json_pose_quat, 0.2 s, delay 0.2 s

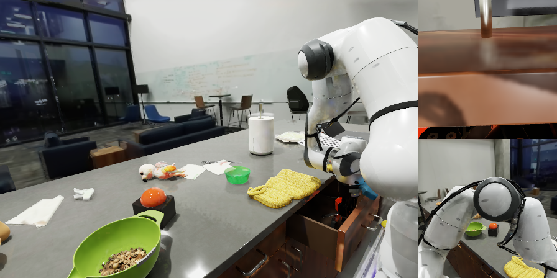R 209 -401 -144, -1 0 -100, 9 100 0, 33. Camera 15 488 410, 73 -64 -23, -67 -74 -7
{"arm": {"position": [0.209, -0.401, -0.144], "rotation": [0.003, -0.044, -0.999, 0.002], "gripper": 0.033}}

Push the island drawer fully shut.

{"arm": {"position": [0.212, -0.401, -0.118], "rotation": [-0.001, -0.045, -0.999, 0.003], "gripper": 0.032}}
